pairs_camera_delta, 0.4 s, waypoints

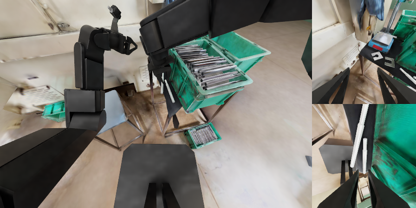R 44 -107 404, 33 63 70, 94 -32 -15, 21. L -126 -296 435, 53 -38 76, 80 53 -30, 63. Base. Camera 352, 1 -50 -86

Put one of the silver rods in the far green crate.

R: position x=+20 y=+31 z=+32 rotation rx=+0.5 ry=+0.3 rz=-0.8 grip=+1 | L: position x=+0 y=+0 z=+0 rotation rx=+0.1 ry=+0.0 rz=-0.1 grip=+1 | base forward=+0 left=+0 turn_left=+0.0
